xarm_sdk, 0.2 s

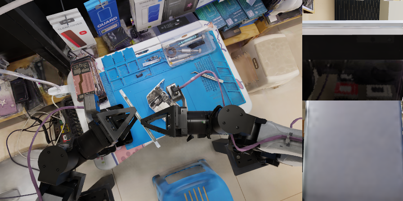R 182 23 239, 30 95 -4, -2 -4 -100, 78. L 212 52 243, 30 -95 -1, 1 0 100, 89. Camera 156 23 745, 15 -5 -99, -30 -95 0
right.set_servo_cartesian([182.1, 22.7, 238.6, -92.3, 0.5, -17.4])
right.set_gripper_position(736)
left.set_servo_cartesian([212.4, 52.0, 243.1, 90.3, 0.8, 17.4])
left.set_gripper_position(848)

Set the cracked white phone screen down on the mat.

right.set_servo_cartesian([184.3, 12.5, 242.8, -91.6, 0.1, -17.2])
right.set_gripper_position(597)
left.set_servo_cartesian([209.7, 61.5, 239.6, 91.6, 0.6, 17.2])
left.set_gripper_position(850)
